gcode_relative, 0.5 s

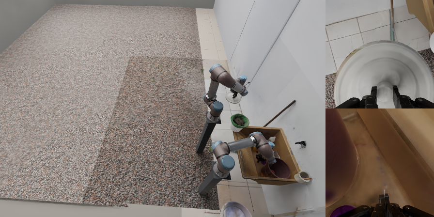R 627 -21 33, -14 -31 -94, -88 48 -3, 2. L 270 592 546, 0 0 -100, -27 -96 0, 29. Camera -526 -828 2095, -4 60 -80, 100 6 0

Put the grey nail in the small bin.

T1 G91 G1 X-46.3 Y55.0 Z116.8 A0.0 B0.0 C0.0 S0.0
T2 G91 G1 X0.0 Y0.0 Z0.0 A0.0 B0.0 C0.0 S0.0
